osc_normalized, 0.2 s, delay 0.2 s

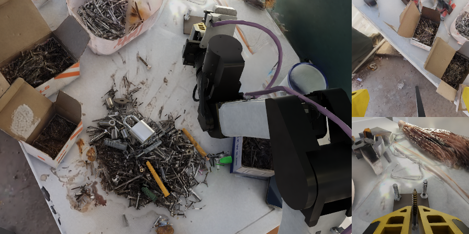R 491 -76 56, 92 25 -31, 26 -96 0, 5. L 275 356 328, 51 2 -86, 2 -100 -1, 94. Camera -3 -7 718, 39 -9 -92, 27 -94 21

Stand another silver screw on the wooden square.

[0.002, 0.002, -0.004, 0.000, 0.000, 0.000, 1.00, 0.000, 0.000, 0.000, 0.000, 0.000, 0.000, -1.00]
